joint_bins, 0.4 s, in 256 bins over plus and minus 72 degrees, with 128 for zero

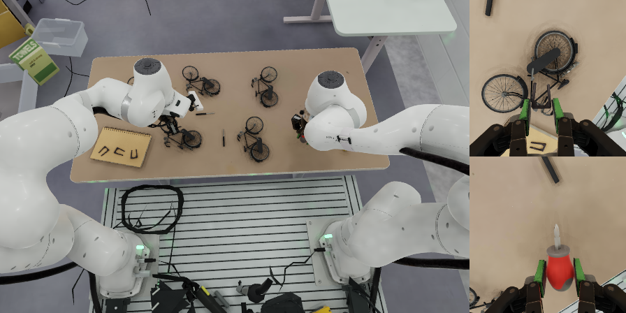R joints 47 -23 -28 -157 -16 135 76, 354 -279 58, 1 -1 -100, -67 -74 0, 33. L joints -31 -12 4 -143 2 132 39, 400 206 91, 1 0 -100, -92 -38 -1, 26. Camera -143 4 1028, 41 -2 -91, -5 -100 0

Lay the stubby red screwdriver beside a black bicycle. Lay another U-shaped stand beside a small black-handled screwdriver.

144 135 122 129 128 135 74 0 120 149 118 144 126 132 116 0
